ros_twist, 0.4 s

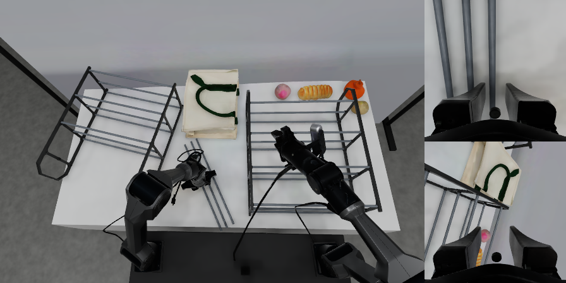R 337 -131 327, 70 36 -62, 55 28 79, 38. L 267 143 13, -1 1 -100, -42 91 1, 26. Camera 18 7 1084, 38 8 -92, 2 -100 -8

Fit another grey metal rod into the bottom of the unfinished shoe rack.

right_twist: {linear: {x: 0.000, y: 0.000, z: 0.000}, angular: {x: 0.00, y: 0.00, z: 0.00}}
right_gripper: {position: 0.038}
left_twist: {linear: {x: 0.000, y: 0.001, z: -0.003}, angular: {x: -0.02, y: -0.01, z: 0.00}}
left_gripper: {position: 0.000}
